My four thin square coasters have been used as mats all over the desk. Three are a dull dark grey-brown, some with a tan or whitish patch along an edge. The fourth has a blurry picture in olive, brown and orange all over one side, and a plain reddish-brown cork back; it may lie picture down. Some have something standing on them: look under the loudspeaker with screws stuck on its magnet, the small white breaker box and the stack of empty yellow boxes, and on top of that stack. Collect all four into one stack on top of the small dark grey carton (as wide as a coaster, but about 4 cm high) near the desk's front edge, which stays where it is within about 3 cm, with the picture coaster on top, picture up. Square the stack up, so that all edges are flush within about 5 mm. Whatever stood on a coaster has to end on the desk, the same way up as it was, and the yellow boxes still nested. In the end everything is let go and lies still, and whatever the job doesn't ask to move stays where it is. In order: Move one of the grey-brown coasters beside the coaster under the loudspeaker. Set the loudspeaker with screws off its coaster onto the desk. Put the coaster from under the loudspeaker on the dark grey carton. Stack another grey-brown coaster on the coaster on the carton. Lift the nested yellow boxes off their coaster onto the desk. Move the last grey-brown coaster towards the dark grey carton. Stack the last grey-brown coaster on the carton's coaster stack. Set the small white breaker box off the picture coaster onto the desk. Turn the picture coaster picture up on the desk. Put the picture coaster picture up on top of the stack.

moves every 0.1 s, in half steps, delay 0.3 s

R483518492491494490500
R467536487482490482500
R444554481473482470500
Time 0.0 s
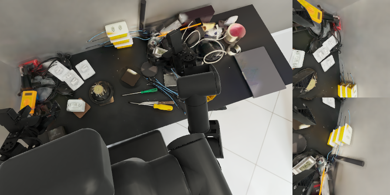C575 R510666355453557567583502556108e553656242 L389663289485555582598500518108e405655167

R431572476474472466500
R452538487480484473500
R455544482472490468500e561380647
R448556478460486455500e524350691
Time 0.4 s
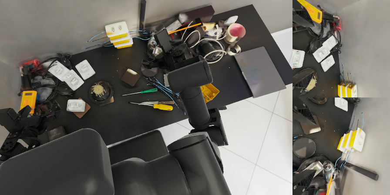C575 R502675351457573553577499564108e556652252 L389663289485555582598500518108e405655167

R431574464447478440500e469328723
R434584459440474428500e410310736
R459582466437472420500e357294726
R490572486442472413500e304288694
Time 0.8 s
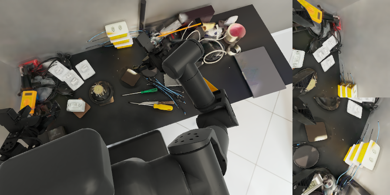C575 R490686348461584539569499572108e559642269 L389663289485555582598500518108e405655167

R512574511465484429500e326340631
R516580527485494446500e358396576
R528572538498500465500e407442537
R519556524504500484500
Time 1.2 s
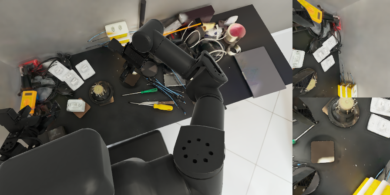C575 R473701336480598504554508584108e544624294 L389663289485555582598500518108e405655167

R508530506
R499512496
hold
hold
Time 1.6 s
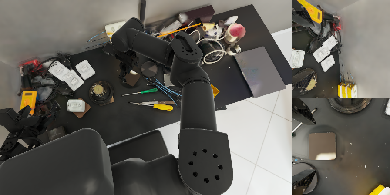C575 R476714340500600500554500584108e528614303 L389663289485555582598500518108e405655167

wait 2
R500522500
R500546500500498500500
R503556495
R502554493499496498500
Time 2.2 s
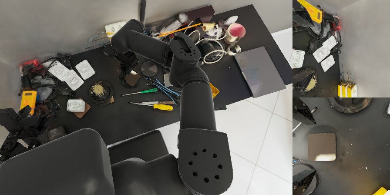C575 R476716340499600500554500584108e527614302 L389663289485555582598500518108e405655167

R503542495
R502532493
R501516498498500501493
R501506498498500501493
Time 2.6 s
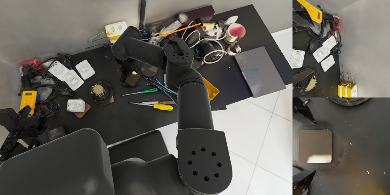C575 R475725340499600500552500585108e524617301 L389663289485555582598500518108e405655167

R502502501500500500494
hold
hold
hold
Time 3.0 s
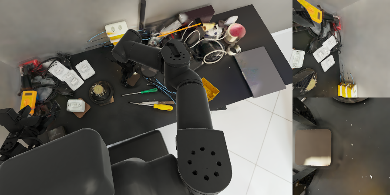C575 R475728340499600499552501586103e523618301 L389663289485555582598500518108e405655167

hold
R500496500500500500494
R500492500500500500494
R500490500500502500489
R500492500500502500491
R500492500500500500489e500484506
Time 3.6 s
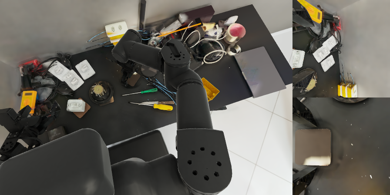C575 R476728340499600500552501586100e523618301 L389663289485555582598500518108e405655167

R499492498500500500492e500484508
R502492501501498498488
R502494501502500499491
R501496502500500500493
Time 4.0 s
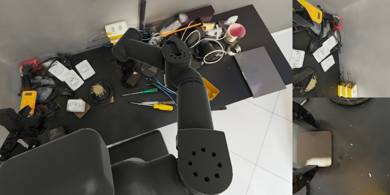C575 R475726340499600499552501585089e523617301 L389663289485555582598500518108e405655167

R501498502500500500493
R501498502500500500493
hold
hold
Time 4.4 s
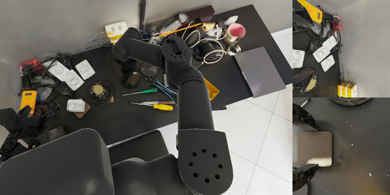C575 R476726340500600500552501585086e524616302 L389663289485555582598500518108e405655167

R498470501
R498440499
R490406488
R483388470
R476424461501472502490
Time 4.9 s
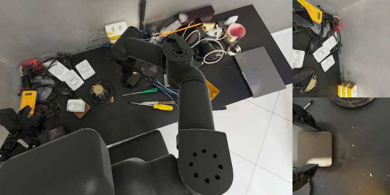C575 R476722339500600499552501585086e525614302 L389663289485555582598500518108e405655167

R478466460501446502490
R480488443500436500490e508450514
R480492437502434499490e506444515
R483496434503432497490
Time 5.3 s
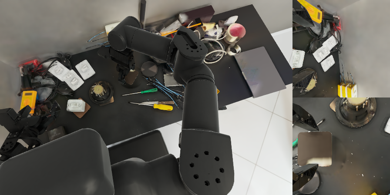C575 R473706333500600499541501591086e530609304 L389663289485555582598500518108e405655167

R478498425501434498490
R475500420500434500490
R472498418500432500490
R476500417501432498490
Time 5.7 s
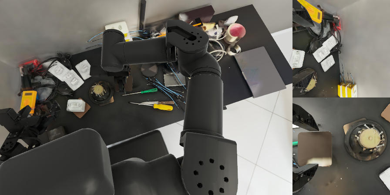C575 R468704319500600500495500600086e530600306 L389663289485555582598500518108e405655167

R474500418501434498490
R478502423499434498490
R478502431500434500490
R486506444501434498490
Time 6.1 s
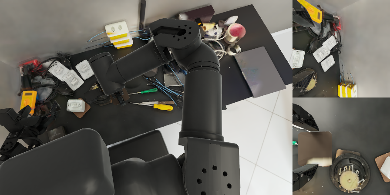C575 R461704303500600500448500586086e525593307 L389663289485555582598500518108e405655167

R490510451501434498490e468478497
R489520455501456498490e472510496
R489532447499478498490
R490556457498490499490
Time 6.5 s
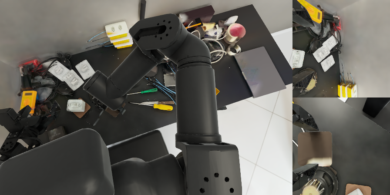C575 R456705289499600500414499551086e516586307 L389663289485555582598500518108e405655167

R495574474
R503576489e497572490
R504568491e505570490
R507550494
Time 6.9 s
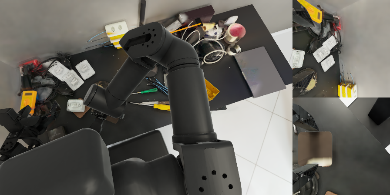C575 R453713282500600500407500537086e510591306 L389663289485555582598500518108e405655167

R505534494
R501516498
R499506498e506514498
Re508510500
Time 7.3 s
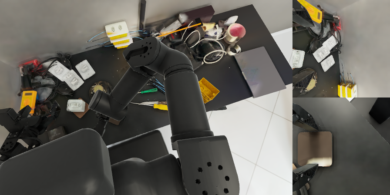C575 R453724281500600500407500537086e510602304 L389663289485555582598500518108e405655167

hold
hold
hold
R502502499500500500520
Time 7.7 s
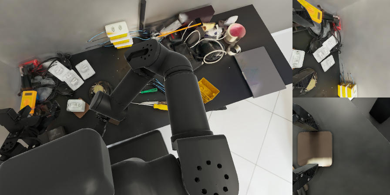C575 R453726281500600500407500537086e510604304 L389663289485555582598500518108e405655167

R502502499500500500520
R500500500500500500517
R500500500500500500508
hold
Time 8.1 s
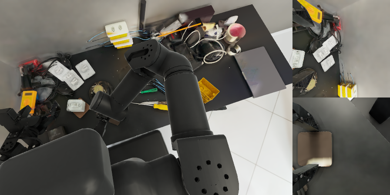C575 R453726281500600500407500537092e510604304 L389663289485555582598500518108e405655167

hold
hold
hold
R500472500
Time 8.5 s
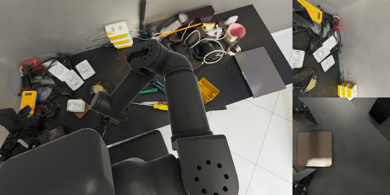C575 R453726281500600500407500537105e511604304 L389663289485555582598500518108e405655167

R500444500
R493402504
R493376504e535436515
R478380525502506506500e539446512
R468398540500514506500
R472438541499536511500
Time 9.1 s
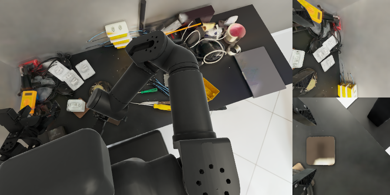C575 R454713280502600499407502537105e514597306 L389663289485555582598500518108e405655167

R472466533498554515500
R481488520494560514500
R473490522494560516500
R473494529494560516500
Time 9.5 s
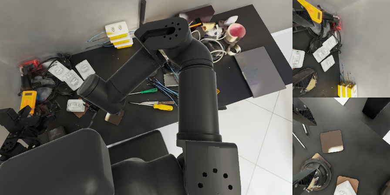C575 R450696288496600500416497554105e521592307 L389663289485555582598500518108e405655167

R471496529493560519500
R469498530493562519500
R470502532490562517500
R466500533490562517500
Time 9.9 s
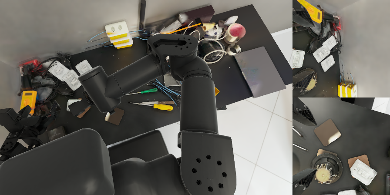C575 R445694294485599502448491585105e525608305 L389663289485555582598500518108e405655167

R470498542494564516500
R475500536494566516500
R477504529490568517500
R480508524488570518500e519530480
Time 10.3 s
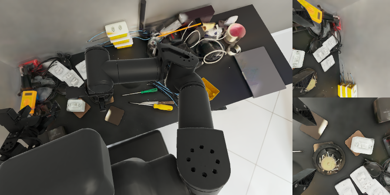C575 R440694301475597507489490599105e526621299 L389663289485555582598500518108e405655167

R485512521490568515500e528516488
R490516538498548507500
R479522537495534506500
R478530531499518504500
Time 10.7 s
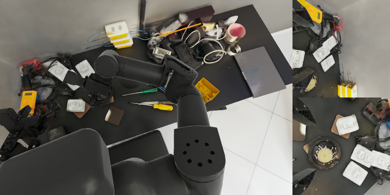C575 R435693307468593516537497593105e527630294 L389663289485555582598500518108e405655167

R485540519
R493528504
R498508499
R498498499
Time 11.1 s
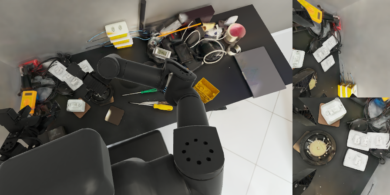C575 R432699315468592521555500583105e526633292 L389663289485555582598500518108e405655167

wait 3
R494512502
R490526503
R494536500498500501487
R497538497498500499487
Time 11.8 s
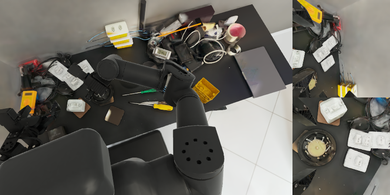C575 R431701315469593521555500583105e526633291 L389663289485555582598500518108e405655167

R501534498499500498479
R501532496500500500485
R501520498500500500460
R503508497499500498460
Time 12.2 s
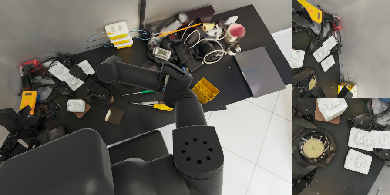C575 R430708316468593521555500583095e524634291 L389663289485555582598500518108e405655167

R500500500500500500463
R500500500500500500480
R501500502500500500487
R501500502500500500487
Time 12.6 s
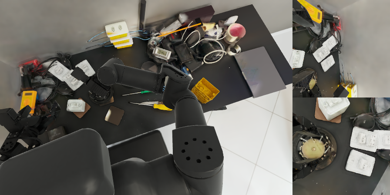C575 R430711315469593520555500583056e524635290 L389663289485555582598500518108e405655167

R500500500500500500487
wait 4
R506476505
R511454509
R534454540
R558470563
R577488573
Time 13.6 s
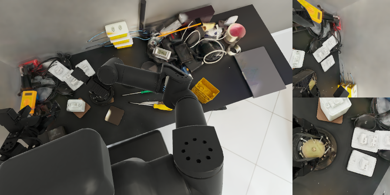C575 R431709315469593519555501584053e526635290 L389663289485555582598500518108e405655167

R576490568
R575490566
R576492568
R569494566
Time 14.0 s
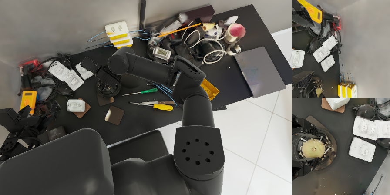C575 R443705325469593519555501584053e535630293 L389663289485555582598500518108e405655167

R565498560
R540516538
R521534523
R503532503
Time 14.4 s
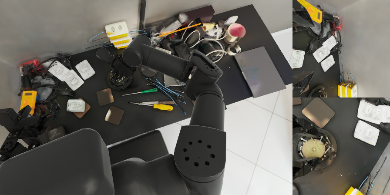C575 R458705337469593519555501584053e545625294 L389663289485555582598500518108e405655167

R502524499e495518491
R494508500e496514493
R493500498
hold
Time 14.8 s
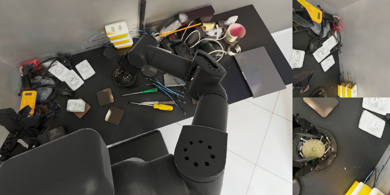C575 R463711341469593520555500583053e547624294 L389663289485555582598500518108e405655167

hold
hold
R498500501500500500522
R498500501500500500522
R498500501500500500519
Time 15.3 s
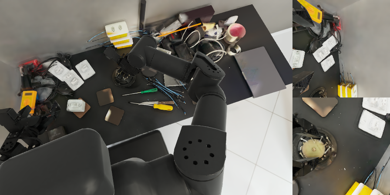C575 R463712341469593520555500583053e547626293 L389663289485555582598500518108e405655167

R500500500500500500508
hold
hold
hold
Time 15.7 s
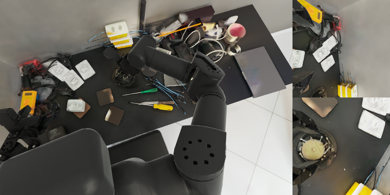C575 R463712341469593520555500583073e547626293 L389663289485555582598500518108e405655167

hold
R500474500 L519518509496498499500
R500448500 L538536516489496497500
R518440513502500501511 L573562531481498493500
R541448519502500501511 L589574543479496492500e550530586
R567466524500500500525 L603582547476496490500e557522583
